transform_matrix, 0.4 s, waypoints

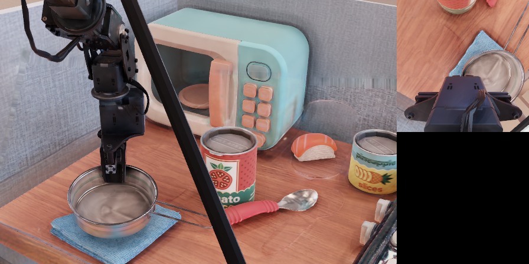R 290 128 52, -1 0 -100, -80 -60 1, 8. Camera -125 -269 411, 72 49 -48, 56 -83 0
matrix: 0.604 -0.797 -0.009 0.290 -0.797 -0.604 -0.005 0.128 -0.002 0.010 -1.000 0.052; gripper: 0.008

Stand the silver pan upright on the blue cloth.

matrix: 0.596 -0.803 0.007 0.292 -0.803 -0.596 -0.004 0.127 0.007 -0.003 -1.000 0.056; gripper: 0.000
